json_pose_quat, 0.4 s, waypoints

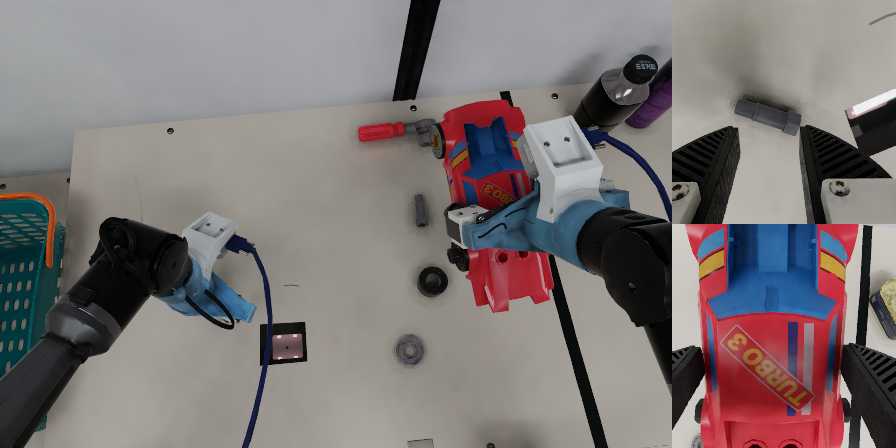R 354 -259 208, 54 7 -84, 13 -99 0, 95. L 304 126 48, -3 -2 -100, -48 -87 3, 39. Camera 169 -44 723, 33 -3 -94, -11 -99 -1
{"right": {"position": [0.354, -0.259, 0.208], "rotation": [0.020, -0.957, -0.060, -0.284], "gripper": 0.095}, "left": {"position": [0.304, 0.126, 0.048], "rotation": [0.011, 0.968, -0.250, -0.012], "gripper": 0.039}}

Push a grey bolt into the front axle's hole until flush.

{"right": {"gripper": 0.054}, "left": {"position": [0.306, 0.126, 0.054], "rotation": [0.002, 0.998, 0.059, -0.011], "gripper": 0.045}}
